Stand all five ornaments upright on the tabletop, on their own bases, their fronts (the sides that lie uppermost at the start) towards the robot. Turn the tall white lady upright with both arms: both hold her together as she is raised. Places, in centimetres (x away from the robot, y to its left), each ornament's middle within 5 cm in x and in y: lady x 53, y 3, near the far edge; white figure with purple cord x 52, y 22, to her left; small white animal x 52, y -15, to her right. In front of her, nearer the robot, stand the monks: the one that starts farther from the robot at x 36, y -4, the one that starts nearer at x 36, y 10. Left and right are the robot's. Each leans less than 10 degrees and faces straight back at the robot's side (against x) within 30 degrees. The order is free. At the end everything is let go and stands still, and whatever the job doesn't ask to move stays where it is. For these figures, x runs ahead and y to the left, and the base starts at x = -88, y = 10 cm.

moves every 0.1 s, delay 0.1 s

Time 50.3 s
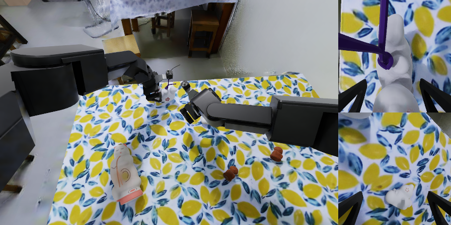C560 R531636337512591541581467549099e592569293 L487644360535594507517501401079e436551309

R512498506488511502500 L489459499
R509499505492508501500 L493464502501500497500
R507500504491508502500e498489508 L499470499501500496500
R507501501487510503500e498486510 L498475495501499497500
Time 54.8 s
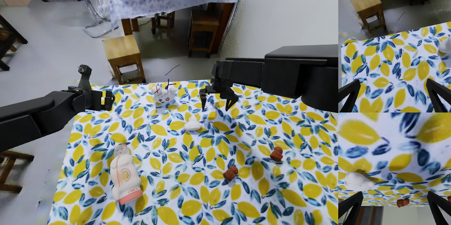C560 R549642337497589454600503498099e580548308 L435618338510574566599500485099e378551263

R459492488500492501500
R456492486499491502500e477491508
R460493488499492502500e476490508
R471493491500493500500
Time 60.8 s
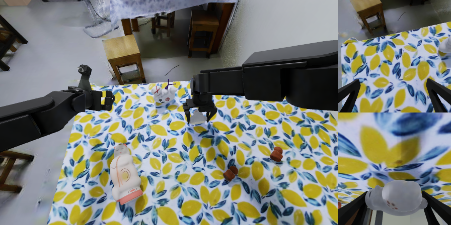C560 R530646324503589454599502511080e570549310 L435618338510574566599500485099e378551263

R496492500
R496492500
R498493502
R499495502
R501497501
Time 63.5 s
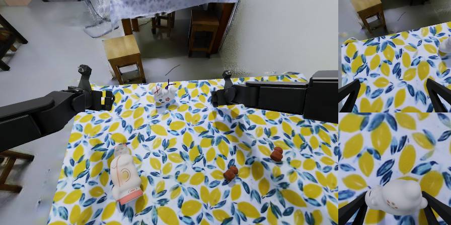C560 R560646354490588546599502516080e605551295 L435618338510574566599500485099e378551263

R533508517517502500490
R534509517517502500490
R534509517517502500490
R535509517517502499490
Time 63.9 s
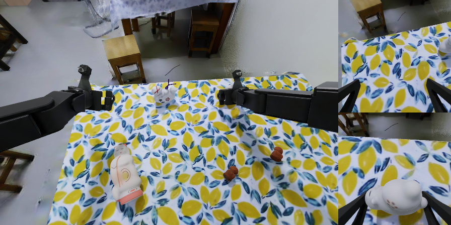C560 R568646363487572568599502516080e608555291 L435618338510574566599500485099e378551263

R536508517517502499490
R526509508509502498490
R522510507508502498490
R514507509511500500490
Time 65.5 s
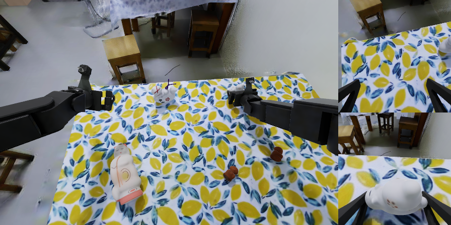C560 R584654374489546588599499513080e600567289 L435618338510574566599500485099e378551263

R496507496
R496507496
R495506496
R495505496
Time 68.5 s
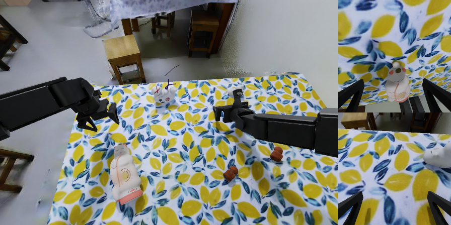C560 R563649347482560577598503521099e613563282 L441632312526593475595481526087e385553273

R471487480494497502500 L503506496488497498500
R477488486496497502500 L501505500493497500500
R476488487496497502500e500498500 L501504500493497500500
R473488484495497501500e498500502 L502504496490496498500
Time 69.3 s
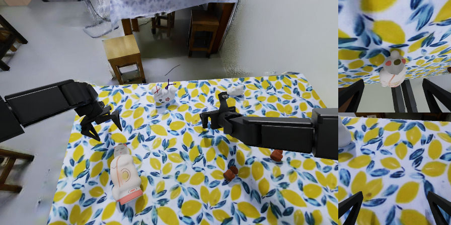C560 R545645335477570568596507526099e610563284 L444636305535580452591483538087e389556278

R463491476493496503500 L500506498489496499500
R469491482495495503500 L501505498492497500500
R473491482495496502500 L501506498495498500500
R476492480494497501500 L503506496495499500500e507497509
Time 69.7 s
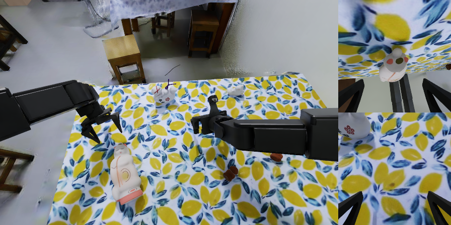C560 R534644327474575561595511528099e606565286 L444637303538574444589486543087e391556280

R465489478493496503500 L503508494494498500500e508498509
R471489484495496503500 L500506499497500501500
R473489485496497502500 L501503504
R475490483495497500500 L502504502
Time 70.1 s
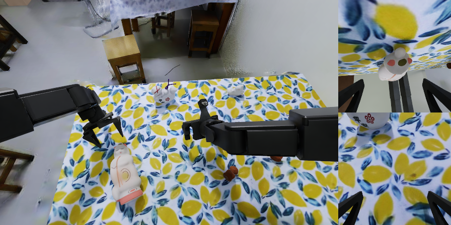C560 R525643320471579553594514530099e601568288 L445640300540570440589488545087e393556282

R465488478494495502500 L504505499
R472488484496496503500 L504504499
R476489486496497502500 L503503499
R477491483494498501500 L502501500
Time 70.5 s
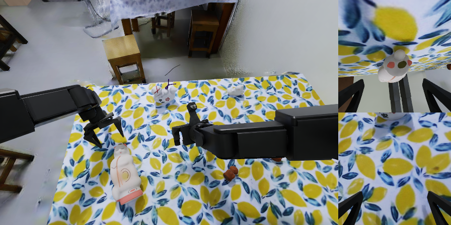C560 R514641313469583546593517532099e594570291 L445641300539570441589488545087e393556282

R466488479494496503500 L502501501
R473489483495496502500 L502501501
R476490485495497502500 L502501501
R475491483495497501500e482507502
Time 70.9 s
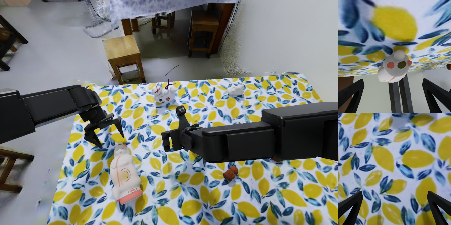C560 R504640306466586538592521534099e587572293 L446641300539570441589488545087e393557282

R467489479494496502500e477509502
R473490482496497503500
R477492481495498502500
R477493480493498501500
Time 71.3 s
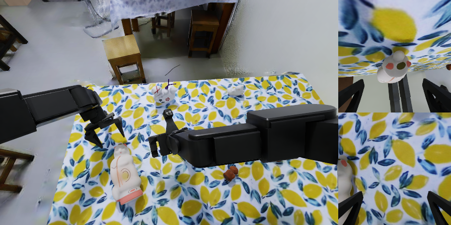C560 R494638300464588532590524536099e579576294 L446641300540570441589488545087e394557282

R467492476492496502500
R475493483495497502500
R479494486495498501500
R479496483494499500500
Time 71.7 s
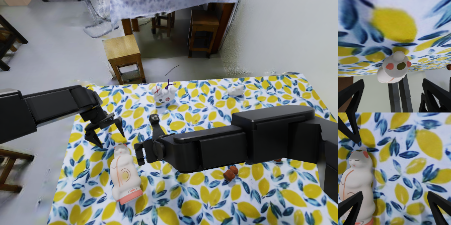C560 R483635292461589523588529537099e569578294 L446641300539570440589488545087e394557282

R470494480494498501500
R477495483494498501500
R481497487495499500500
R481497487495499500500
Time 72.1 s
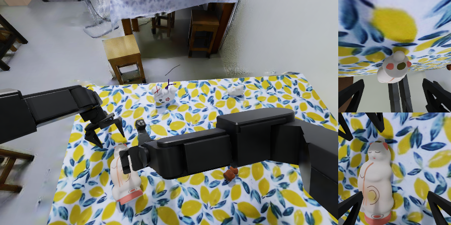C560 R473634284459590515587533538099e560580294 L446641300539570440589488545087e394557282

R477496483494498501500
R480495485495498501500
R491499495497500499500
R493502496497500499500
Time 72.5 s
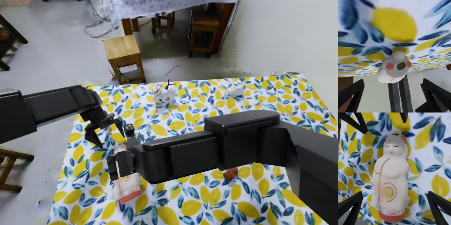C560 R465632279458590508585536538099e553581293 L446641300539570440589488545087e394557282

R493502496
R492502495497500499500
R493501495
R495501497498500500500
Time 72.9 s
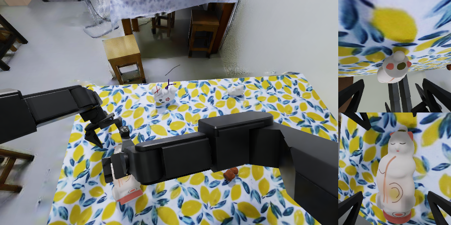C560 R462633277459591505585536537099e550582292 L446641300539570440589488545087e394557282

R498501498
R500504500
R499505501
R499507501
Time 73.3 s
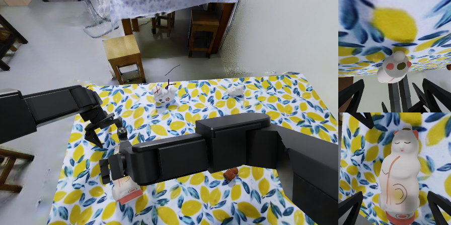C560 R460634276458591504585537537099e548582292 L446641300539570440589488545087e394557282

R500505501
R501502501
R502501501
hold
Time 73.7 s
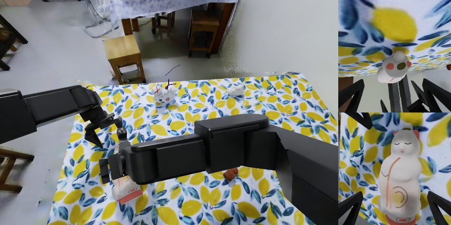C560 R460636276458591504585538536099e548583291 L446641300539570440589488545087e394557282

hold
hold
hold
R502500500
R502500500
R502499501
hold
R501499501
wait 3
R498510504 L506506494
R495522507 L511514487
R495531509 L516519479
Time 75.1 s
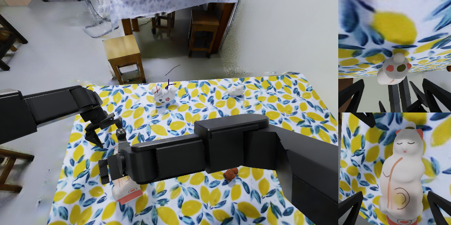C560 R458638276457590503584539537099e547583291 L446643299539571441589488545087e394558282

R492533505 L517519478
R490524500 L514513485
R490516500 L512508490
R494508501 L508503496
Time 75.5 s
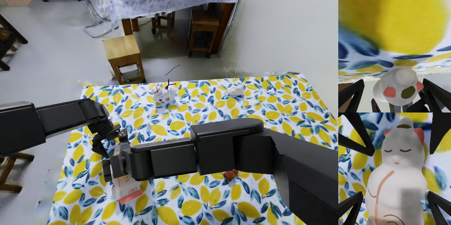C560 R456649278459591502585538536099e545584289 L450651292538570440589489544087e396563280

R496504500 L506500497
R496501498 L504498500e500505494
R496499497 L504498500e500505495
R495498497 L505498499
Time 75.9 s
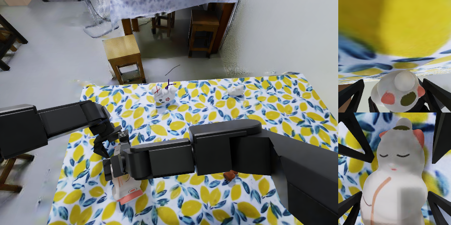C560 R456651279460591503586537536099e544585288 L451652291538570440589489545087e397565279

R495498498 L505497500
R496498498501499501460 L502498501501501500460
R497498497500499500460 L501498501501500500460
R499499499500500500460 L501498500500500500460
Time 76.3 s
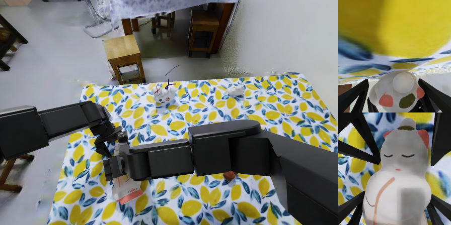C560 R455650279459591503585538536089e544585288 L452652291539570440589489545069e397566279

R499499500501500500460e500502497 L500498500500500500460
R499499499500500500460 L500498500500500500460
R499498499 L500498500500500500460
R500499499
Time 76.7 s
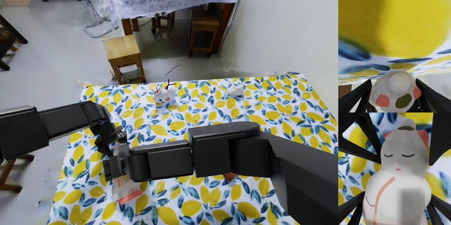C560 R455650279459591504585537537089e544586287 L452652291539570441589488545065e397566278

R499498499
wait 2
R499493499 L500493500
R499488499 L500488499
R501480503 L503480502
R502474507 L505475506
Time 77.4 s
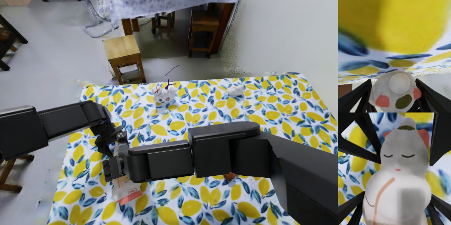C560 R455649278459591503586537536089e544585288 L453650290539570440589489545065e396565278

R505472514 L508472515
R509473521 L510471521
R508481515 L508481516
R506490509 L506490510
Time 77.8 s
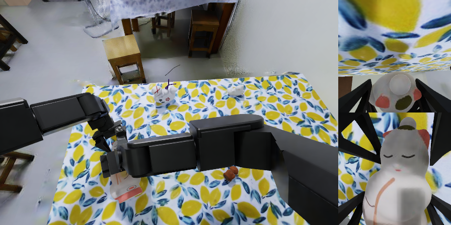C560 R456641281459591503585537537089e545582291 L453642293538570440589490545065e395562280

R504495504 L504496505
R504496503 L504496504
R504496503 L504496504
R504496503 L504496504
R503496503 L502496504
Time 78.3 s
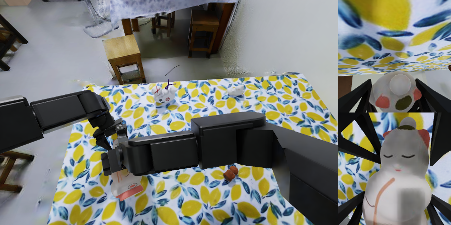C560 R457641281459591504585537537089e546581292 L454642294538570440589490545065e395561280

R502497504 L500496504
R501497503 L500497504
R501498502 L500498503
R501499501 L499498502
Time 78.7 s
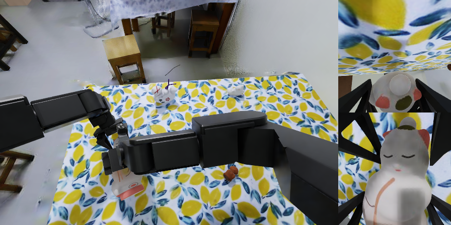C560 R457640282459591504585537537089e546581292 L455641295539570440589489545065e395561281

L499498501
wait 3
R505497506503501500490 L506495506503501500490
R510494511506502501490 L512491512506502501490
R517490520510503502490 L520485521510503501490
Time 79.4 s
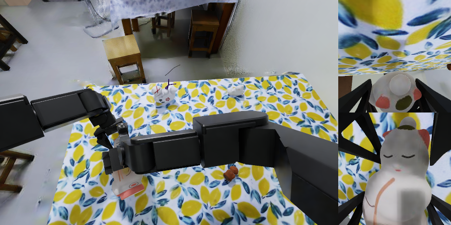C560 R458639283458591505585537537089e548581292 L456640295538571441589489544065e396561282

R521488524512503502490 L525482526513504501490
R522486526513504502490 L526480527513505501490
R514490516508503501490 L518485517508504500490
R514491515508502501490 L517487516508503500490
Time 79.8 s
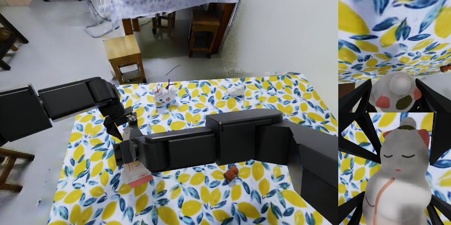C560 R466636292457588521587533538089e556580294 L464635305534580451591484538065e400559286

R516490519511502501490 L522486519511504501490
R523489526514504501490 L528481525514505501490
R516492517508502501490 L520487516509504500490
R515493514508502501490 L518488514508503500490
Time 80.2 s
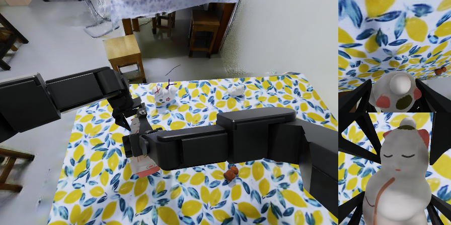C560 R473633300457584534588530538089e563579294 L472630312531587461593481532065e404558291

R518491520511503501490 L522487518511504501490
R524489526514504501490 L528482524514505502490
R525490526513504501490 L529483523513505502490
R524490526514504502490 L529484523513505502490
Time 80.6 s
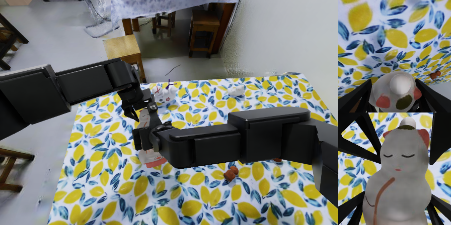C560 R481630307457577548589526538089e570578294 L480626320528592472595479524065e410557296

R524491525513504501490 L528485522513505502490
R524492524513504501490 L528486520513506502490
R523493524513504502490 L528487520513505502490
R523494524513504501490 L527488519512505502490
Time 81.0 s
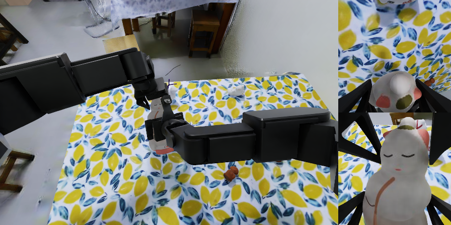C560 R490626318459565563590521537089e579577292 L490620329525596488596477515065e418555301

R524495525513505501490 L527491518512505502490
R523495525513505502490e519504487 L527492519513505503490
R523496524512505502490 L527493517512505503490
R524497525512505501490 L528494517512506502490
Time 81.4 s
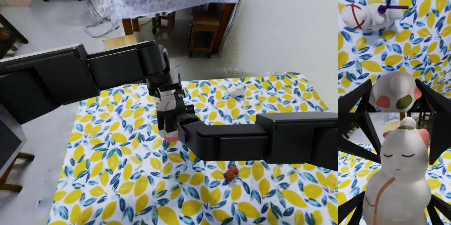C560 R500624328461552576592517535089e587577289 L501615338522597505597477505065e426553306

R524496527514505501490 L528493519513505502490
R523496525513505501490 L526494517512505503490
R524497525513505501490 L528495516511505503490
R524497527514505501490 L528496518513505503490
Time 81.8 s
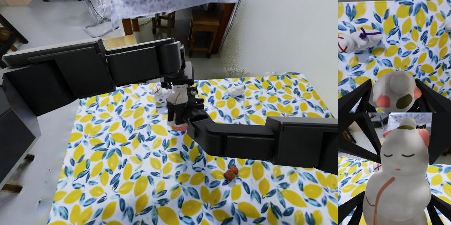C560 R509622337465537586594514532089e593577285 L511612345521596520598480495065e436551309

R524498526513505501490 L528496516512505502490
R524499525512505501490 L527498515512504503490
R525498527514505501490 L528498517513504503490
R524498526513505500490 L528498515512505502490
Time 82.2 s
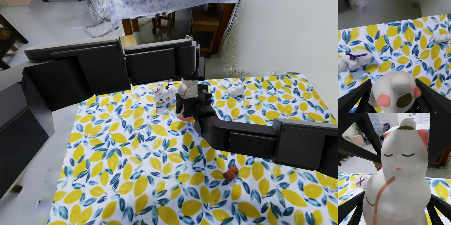C560 R518621347469519593595512529089e596578282 L520609353520591536598484486064e445550312

R525499526513505500490 L527500514511505502490
R525500527514505500490 L527501516512505503490
R523500526512505500490 L527501514511505503490
R522502525511505500490 L523503514511504503490
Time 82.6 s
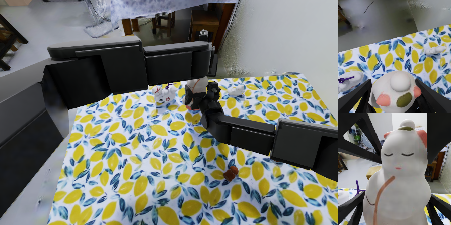C560 R528620357475502597597509525089e597579281 L531607361522584550597488478064e455550312

R519503523511505501490 L520505513511503503490
R517504521510504500490 L518507511509503503490
R511504514506503499490 L511509505505502503490
R506510509503502499490 L506513501503501502490
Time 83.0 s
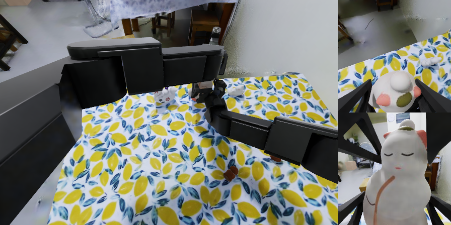C560 R536619365480487597597508521089e595580281 L539607367523576560596494472064e463549312

R502514505502502499490 L504517499502500502490
R503515505502502498490 L504519498
R502513503 L504517496501501502490
R501510503 L504514496
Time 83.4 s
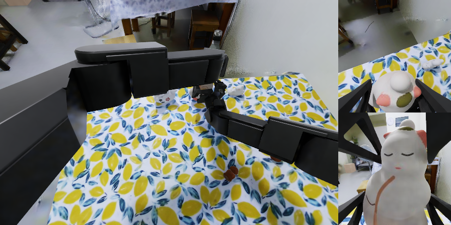C560 R537623367481484597598507521089e592582281 L541610368523575562596495471064e465551311

R499509502 L502513496
R499510501 L502513495
R498511500 L502514494
R498511500 L502513494
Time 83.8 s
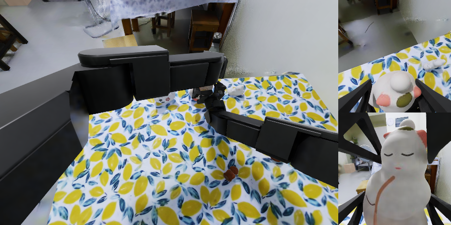C560 R538625367481483597598507521089e590582282 L541612369523574563596495471064e466553311

R499507500 L503510494
R499504500 L503507494
R499504500 L503507494
R499503500 L503507494
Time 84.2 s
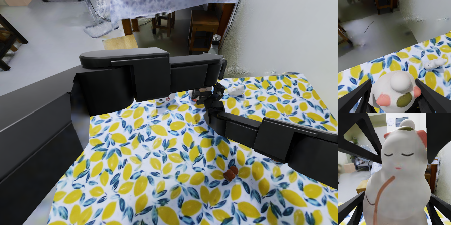C560 R537626367481483597598507521089e589583282 L541614369523574563596495471064e466553310

R499503500 L503507494
R498503499 L502506494
R498503499 L502506495
R498503499 L502506495
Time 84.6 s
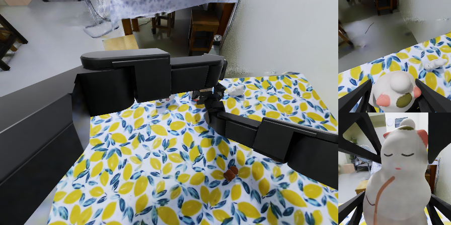C560 R538627367481483597598507520089e589583282 L541614369523574564595496471064e467554310

R498503499 L502505495
R497503499 L501505495
R497503499 L501505495
R498501499 L500503497
R498500499500500500490 L498500500500500500490
R498500499500500500514 L498500500500500500530
R498500499500500500512 L498500499500500500530
R498500499500499500511 L498500500500500500527
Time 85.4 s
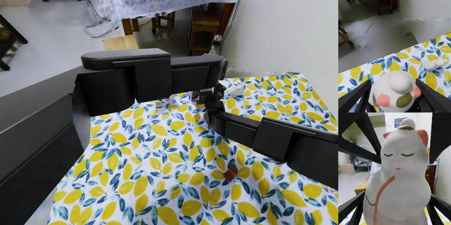C560 R538627368482483597598507519093e589583282 L541614369522574564596496471076e467554310

R496500498 L498501500500500500508
R496500498 L497501500
R497500498 L497501500
R497500498 L497501500
R498500496 L497498498
